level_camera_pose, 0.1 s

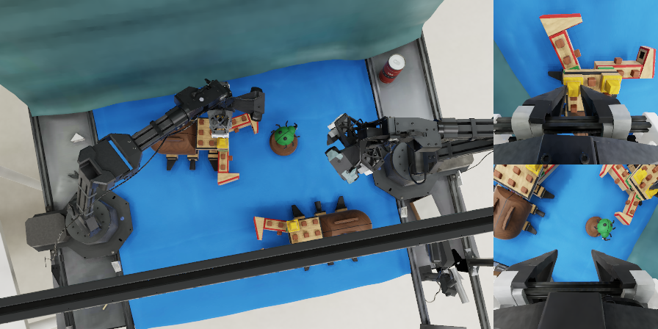R 227 1127 271, -33 94 1, -63 -23 74, 55. L -76 1269 400, 2 100 -1, -1 -1 -100, 20. Camera 1399, 0 98 21, 100 0 0
R557782318467594501437477574055 L481817350502600499499499400020

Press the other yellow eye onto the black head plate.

R557784318469595502437478574055 L481818350502600499499499400000
